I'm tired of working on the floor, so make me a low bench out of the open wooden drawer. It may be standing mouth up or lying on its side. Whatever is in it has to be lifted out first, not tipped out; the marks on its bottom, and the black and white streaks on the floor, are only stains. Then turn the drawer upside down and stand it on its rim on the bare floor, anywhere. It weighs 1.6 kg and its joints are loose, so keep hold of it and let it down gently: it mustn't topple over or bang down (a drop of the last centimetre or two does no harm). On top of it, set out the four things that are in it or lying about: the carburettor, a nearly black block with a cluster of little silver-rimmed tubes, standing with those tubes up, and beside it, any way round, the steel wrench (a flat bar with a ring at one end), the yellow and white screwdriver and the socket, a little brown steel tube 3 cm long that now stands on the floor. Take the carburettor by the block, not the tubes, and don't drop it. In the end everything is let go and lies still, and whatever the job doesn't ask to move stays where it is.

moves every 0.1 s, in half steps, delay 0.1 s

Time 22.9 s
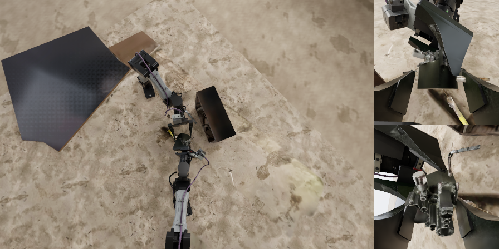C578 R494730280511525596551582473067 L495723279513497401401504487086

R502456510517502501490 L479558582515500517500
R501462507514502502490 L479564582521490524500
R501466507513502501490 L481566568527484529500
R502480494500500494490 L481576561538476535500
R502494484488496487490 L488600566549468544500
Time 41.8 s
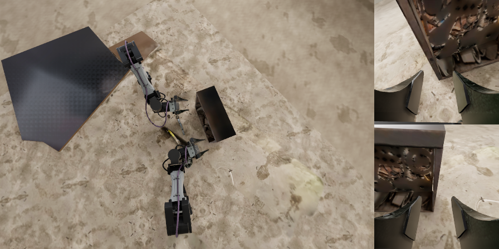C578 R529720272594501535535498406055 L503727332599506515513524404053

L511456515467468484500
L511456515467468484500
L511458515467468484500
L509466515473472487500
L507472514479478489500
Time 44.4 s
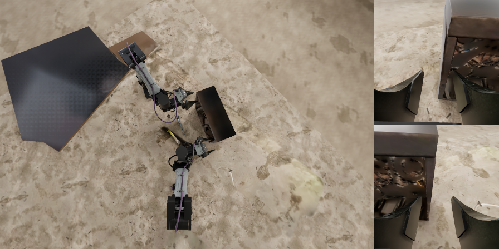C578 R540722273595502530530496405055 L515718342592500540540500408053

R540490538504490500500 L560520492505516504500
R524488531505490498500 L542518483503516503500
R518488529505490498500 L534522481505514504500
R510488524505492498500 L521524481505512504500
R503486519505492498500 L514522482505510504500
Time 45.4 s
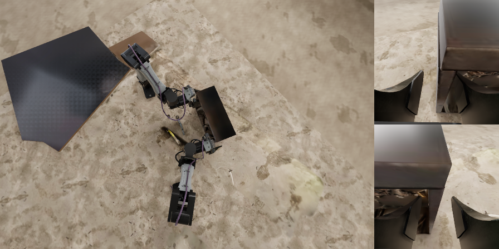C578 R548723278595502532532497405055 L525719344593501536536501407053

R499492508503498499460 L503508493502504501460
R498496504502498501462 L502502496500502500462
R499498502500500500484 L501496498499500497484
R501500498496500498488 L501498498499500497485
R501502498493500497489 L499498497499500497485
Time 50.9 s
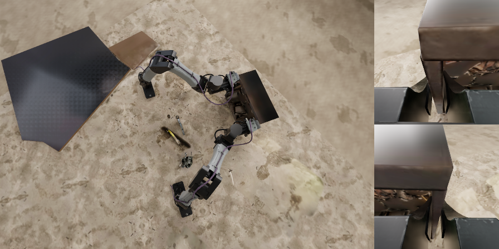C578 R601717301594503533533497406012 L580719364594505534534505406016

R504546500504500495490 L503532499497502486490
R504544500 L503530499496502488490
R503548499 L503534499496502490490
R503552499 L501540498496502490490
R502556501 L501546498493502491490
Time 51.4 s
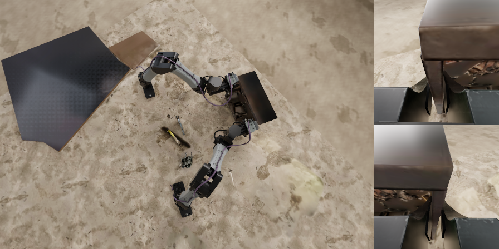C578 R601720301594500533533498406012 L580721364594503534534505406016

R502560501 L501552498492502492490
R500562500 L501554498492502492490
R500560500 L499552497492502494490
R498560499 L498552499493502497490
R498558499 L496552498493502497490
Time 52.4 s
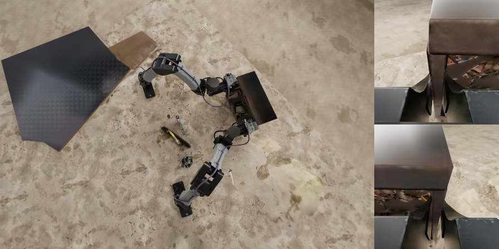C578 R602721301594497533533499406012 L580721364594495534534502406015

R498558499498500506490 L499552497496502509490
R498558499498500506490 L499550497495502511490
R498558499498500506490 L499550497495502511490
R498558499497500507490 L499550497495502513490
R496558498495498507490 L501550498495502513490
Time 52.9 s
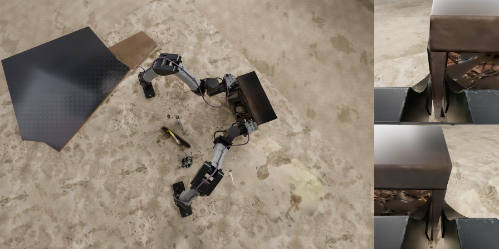C578 R602720301594496533533499405012 L580721364594494534534501406015

R497560497495498507490 L499548497497502514490
R498542499495498507490 L500536500498502510490
R502524501496498505490 L502522501497500507490
R502522501494498510523 L502518501495500513519
R504520502493498512523 L502512501493500517519
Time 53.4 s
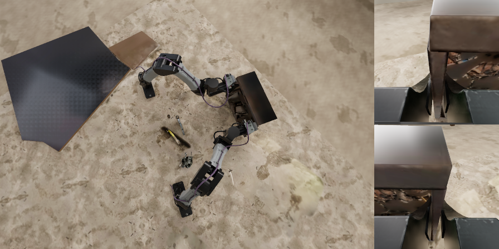C578 R602721300595496532532499405014 L580721364594493534534501406016

R503518503496496516518 L501510503494500519516
R500524506501496518500 L499510517498494521500
R498530506503494519500 L499510519499494519500
R496530505506494518500 L499510519499496517500
R496528505508494518500 L497510518499496517500
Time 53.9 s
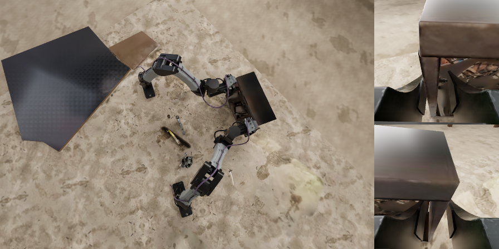C578 R603720300595496532531493405034 L581721362595495532532499405033

R496526505508494518500 L497510518499496517500
R496524505508494516500 L497510518501496518500
R495518507511496515500 L497510518502496516500
R494510508511496511500 L496510516504496512500
R494502510512494507500 L495512513504496510500
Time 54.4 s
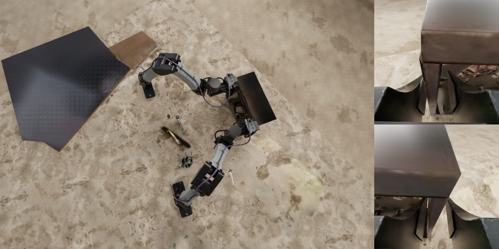C578 R603723299595502531531493405034 L581721362595499532532498405033

R494494508511496505500 L495510511505496509500
R495490507508496501500 L497510512504496506500
R497490503 L497504512503496503500
R499494502 L498500510
L499496508
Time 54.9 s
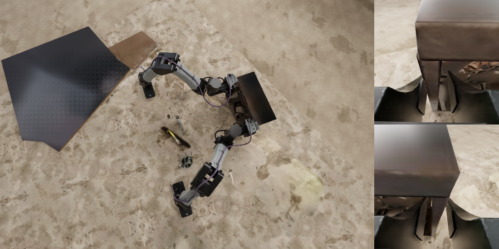C578 R602723301594503533533498406034 L580723362595503532532501405033

L500496506
L500496504
L500498504
L498498504
L499496502
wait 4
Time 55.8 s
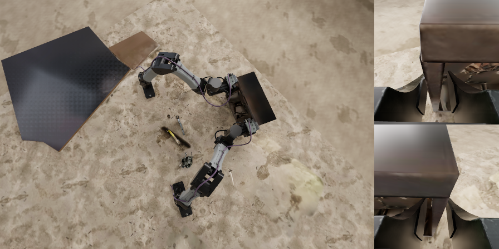C578 R602723301594503533533498406034 L580723363595503532532501405033

R480504522503488499466 L497502471499512497466
R459508546504476500466 L497506440497524497466
R458512545504476500485 L496506431495528496485
R463506537500480496491 L497500434495526491485
R466498536500482494491 L498492436496526490485
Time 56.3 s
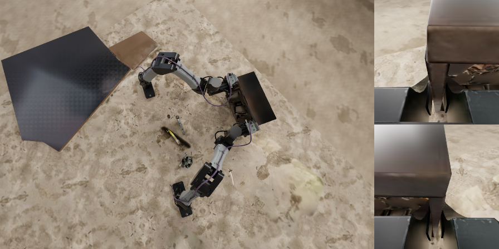C578 R602722301594501535535502406010 L580723364594503534534502406015

R452482538505480483491 L487476426499530476490
R438466541510476472491 L479458415500532463490
R413456548514468460491 L463450392503542451490
R392448557517460453491 L453442372506550444490
R403450562515462459491 L462444376505550450490
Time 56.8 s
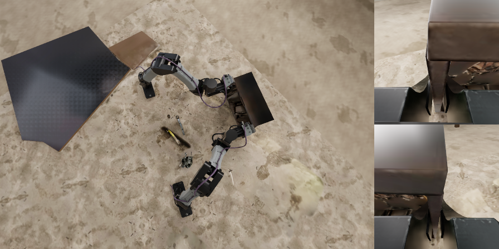C578 R599722300593492537537503407010 L577722363594494533533502406015

R398460564512452460491 L458454370508558454490
R388470566509444456491 L451464361511568453490
R379486569500432463519 L444480353515580463516
R391484574500436470518 L458478360512576470516
R387500579491430481514 L459494353513582484513
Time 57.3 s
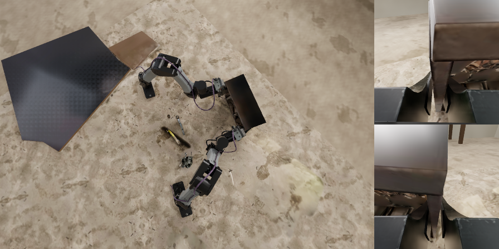C578 R590721298587478545545498411021 L569721359595480523524504403024

R389508565485432489506 L452502365515580495506
R380514561476422495505 L440508363517588505500
R375516557471418497508 L432510361520592508508
R375516552468418498505 L428512364523594512505
R375518546468418498509 L425514372523594512509
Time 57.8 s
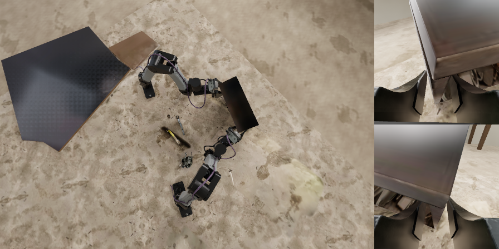C578 R582722297574480564563488423039 L562722355598482501503512401041

R378518538469420496506 L422516379523592512506
R385518528472424495510 L420516389521588511509
R393518519474428496506 L421516403522582509506
R398518512476432496510 L420518411518578508509
R404516506479438498506 L421518420517572507506
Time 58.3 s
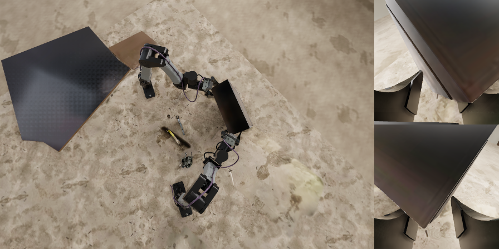C578 R572725295553492584581477446055 L554724351596494472474523406056

R415514502483448499507 L426510428512564503506
R426510495487456499500 L432502439508556501500
R460508488492478499500 L440500473502536494500
R493504480494496498500 L446498506496518490500
R502504484 L458496508494512489500
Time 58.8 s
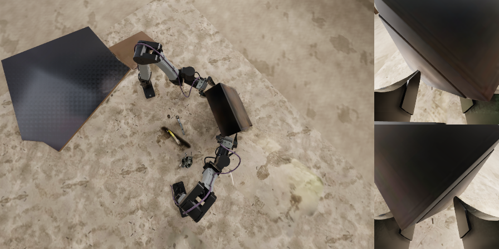C578 R564727292536500593590474465063 L545726348588500453455528415064

R499502491 L449516507489516495500
R499500493499500502500 L432542496487526505500
R499500493 L426554491485530509500
R499500493 L424568479482532517477
R499500493 L426578469482532523477
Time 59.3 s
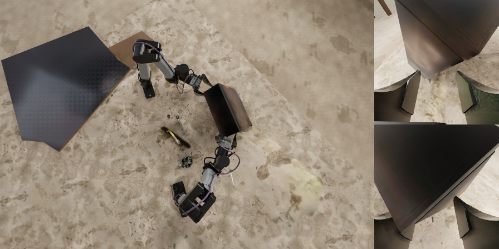C578 R563727292535501594590472466064 L537728352585495448450525417059

R499500493 L439580470484528524487
R499498493 L452576463483528530482
R500496496 L464566455482528534483
R502494496 L473558445481530535474
R503492497502500501500 L481556436481532535483
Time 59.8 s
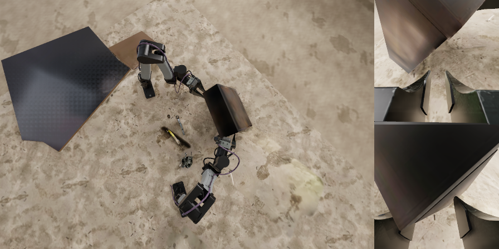C578 R562728291534502594591472468064 L530735349579498438439514422021

R503486499504500500500 L496552442484530534489
R503482499505500498500 L502554449487528536500
R493482484511498494500 L513540469491520531500
R485484472514494493500 L523530481494514526500
R474502459517490496500 L512532486496510520500
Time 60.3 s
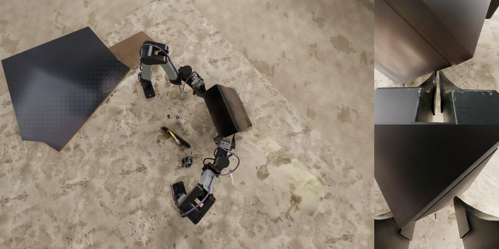C578 R561729290533502594591473469064 L535734343571498430430505429004

R463520459514484502500 L507524488495508511500
R446546463510478508500 L505512489496506505500
R454540481506480507500 L504512491496506505500
R453560489500480515479 L505506489496504500500
R450578490495480522479 L505502489494506498500
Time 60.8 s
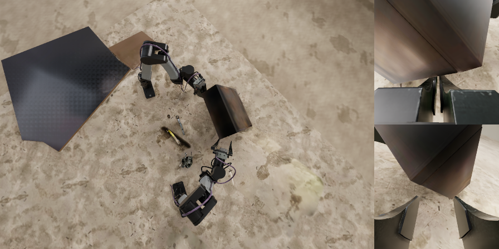C578 R556730281528495596593476472059 L536734342570500429429503430004

R451590488489482526488 L505498487495506496500
R454586501487480531482 L506496490496504494500
R458572517488478534483 L505494487496504494500
R458562533490476535474 L505494489496504494500
R460558544490474535483 L503496488496506494500
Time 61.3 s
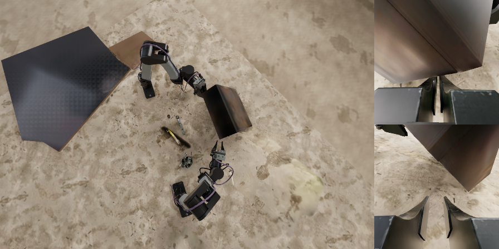C578 R550739280519500598598489481022 L536734342570500429429503430004

R472550547490476530489 L501500487496506494500
R476552547486478529500 L497502486496506494500
R494538541487482521500 L488516482499510497500
R506524537488484514500 L479530478502514501500
R484532524488476504500 L458550470506524502500
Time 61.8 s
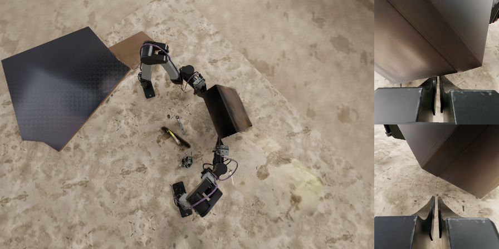C578 R550738287510500600599497490005 L536734342570500429429503430004

R459546511488470497500 L438570461509534504500
R453554504488472497500 L440568462508532506500
R450578496483470499500 L438574466511534505500
R450594490479470498500 L437580470513536505500
R456588492481474499500 L442572472511532505500
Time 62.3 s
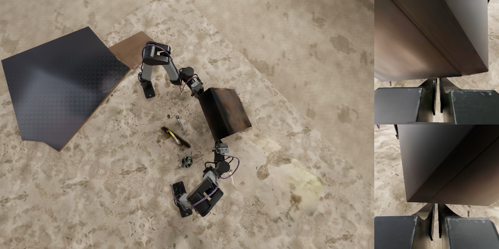C578 R546740288496503600600495504005 L530742340562505421421505438004

R460596492482480501500 L445582475510528506500
R466594494485484500500 L455580479508522508500
R474582496487488499500 L462568482507518505500
R477568497490492498500 L467558484503514503500
R482554501494494498500 L472544484500510500500
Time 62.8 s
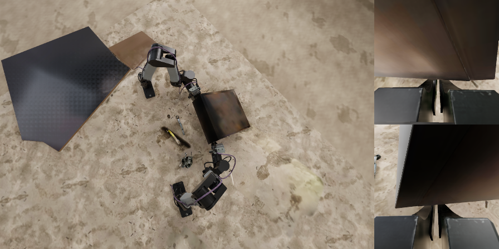C578 R541754285487512598599498513004 L524754338553514416415502447003

R485548505 L476538486501508498500
R487542505500496496500 L477530486499506497500
R488530508501498492500 L482520486499506493500
R492516510504498491500 L486510486498506490500
R490516509503498493500 L484510487499506493500
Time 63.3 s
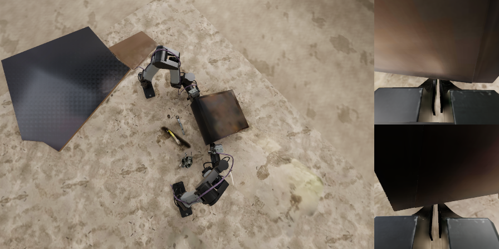C578 R539761283486516598599503513005 L522761338551517416415499448003

R486518507502496494500 L481512488499506497500
R484522507500496496500 L477516486
R482526506498496499500 L476520486497506501500
R482524506 L476518486
R482522506 L477514486
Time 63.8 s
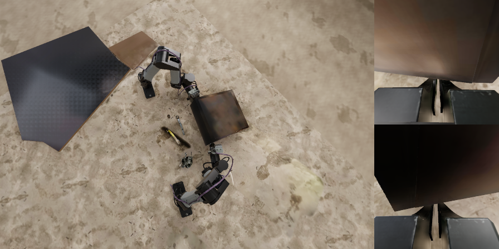C578 R539762283487517598599503513005 L522762338551517416415499448003

R484518508 L477510486
R484516508 L479508487
R484516508 L479508487
R484516508 L477508486
R486512507 L479506487498506499500
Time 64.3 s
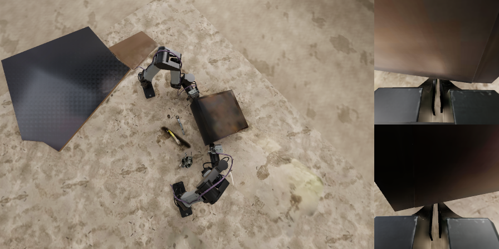C578 R539764283487517598599504513005 L521764338551518416415498448003

R490504509502496494500 L484500487498506499500
R490502509 L485500485497508501500
R491502507 L485500485497508501500
R491502507 L486500486497508501500
R490502509 L486500486497508503500
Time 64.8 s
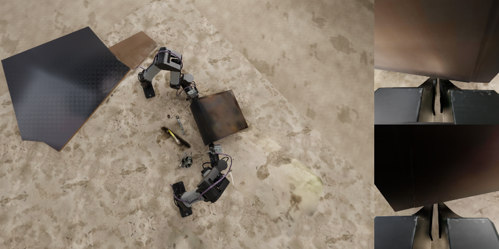C578 R539764283487517598599503513005 L521764338553517417415500447003

R490502509 L486500486497508503500
R490502509 L486500488498508504500
R491502507 L486500486498508504500
R493502497 L482502497498508504500
R495502487 L478502506498508504500
R497504477 L472502515498510504500
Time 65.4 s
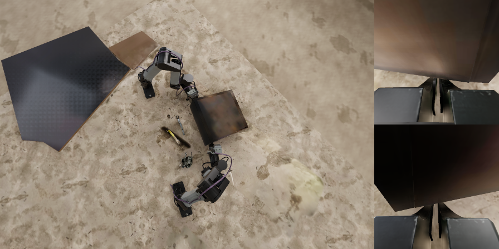C578 R539765283487517598599502513005 L520764338552516416415500447003

R500504470 L473504523498510504500
R504504465499494502500 L476504531498508504500
R502504464498494504500 L480504533500504504500
R503504462498494504500 L483504536
R502506460496494505500 L484504539
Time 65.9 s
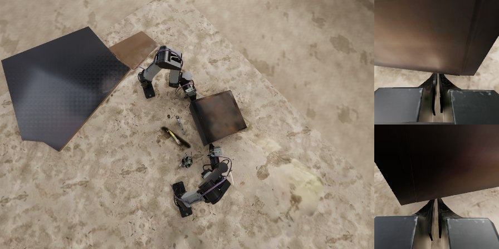C578 R539765279486516598599500514005 L516764341549515414413499451003

R508504454496498505500 L486504549
R512504449495500507500 L490502556502494505500
R511488446495500507500 L487488557502496505500
R505478446494498508500 L480478554502498510500
R496448451494496510500 L477450545502500512500
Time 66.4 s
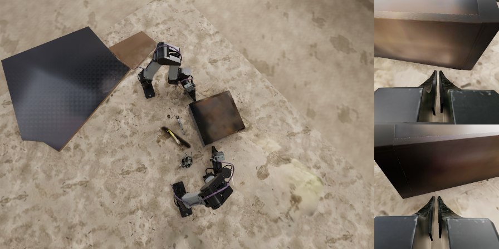C578 R544762273489515598599496512005 L516761348551513415414503449003

R490430455492494514500 L473434539500500515500
R484416459491494518500 L468424530500500522500
R480416459488494523500 L464424529497500527500
R479460467486496529500 L467466521495500533500
R482498475486496529500 L478502517495498533500
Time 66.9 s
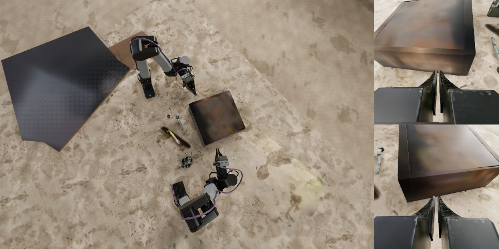C578 R547741268489512599599488512005 L515740354551511415414512450003

R481530479485496531500 L479532513494498534500
R484530481487498527500 L484530513497496529500
R490522483492498520500 L490522513497496523500
R492518484492498518500 L492518514499496519500
R492514488494498515500 L493514512498498514500
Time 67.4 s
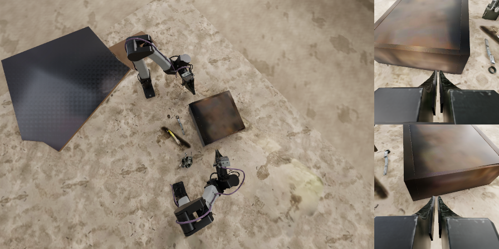C578 R545741266487515598599496513005 L513740354550514414413504450003

R492512492495498513500 L492512508499498513500
R493510497495498511500 L491510501499500513500
R495508496497500507500 L492508499498500510500
R496506498 L494504498500500506500
R498504499 L496500498
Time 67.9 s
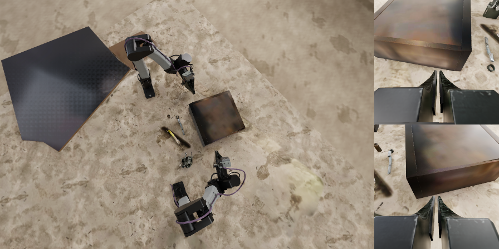C578 R544742265486517598599501515005 L513742356550516415414499449003

hold
hold
hold
hold
R487500495493506506540 L499472493501500503538
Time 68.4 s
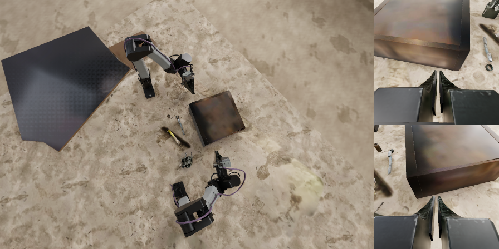C578 R544742265486517598599501514005 L512742356550517415414498449003

R475498492487512512540 L495442485501500507538
R475496492487512512540 L495444485502498505522
R466496488479518513540 L484468461509498521500
R456506486472520521535 L470508442514496540500
R454512485471520523516 L470520442515494543500
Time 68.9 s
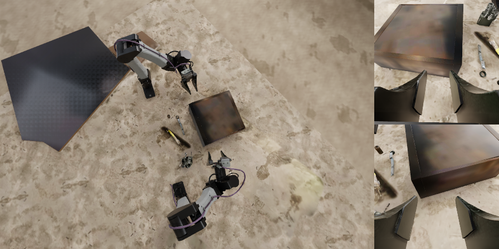C578 R541739264489521597599505510078 L511730351547518414412500452041

R454514481467524523500 L471518445522492541500
R449520477461526525500 L470520447527490544500
R455520477467522523500 L475518455525490539500
R452518474463522522500 L473518456530492536500
R453516472457524521500 L472520454536492539500
